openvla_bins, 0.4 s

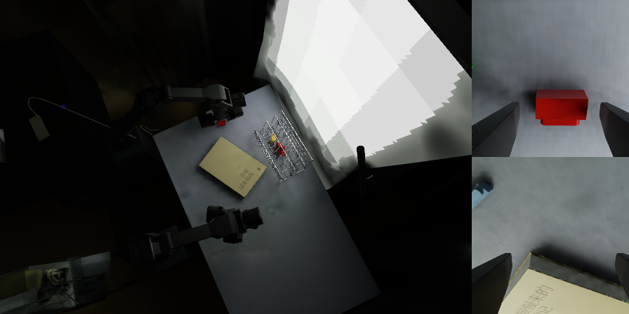R -8 213 1082, 4 -3 100, -99 -11 4, 68. L -63 -157 1256, 1 27 96, 94 -32 8, 52. Camera 1193, -1 -27 -96

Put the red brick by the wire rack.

128 128 128 128 128 128 205 128 129 133 128 128 128 158
